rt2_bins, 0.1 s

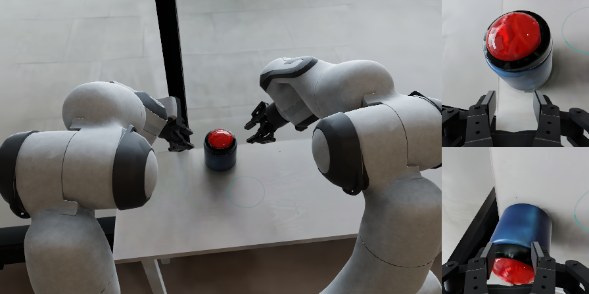R 594 -133 130, 22 57 -79, -97 0 -26, 40. L 594 64 129, 20 -57 -79, -97 0 -25, 40. Camera -200 58 988, 65 -8 -75, -12 -99 0

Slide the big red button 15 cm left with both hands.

0 129 131 113 128 128 128 136 129 125 112 128 128 128 134
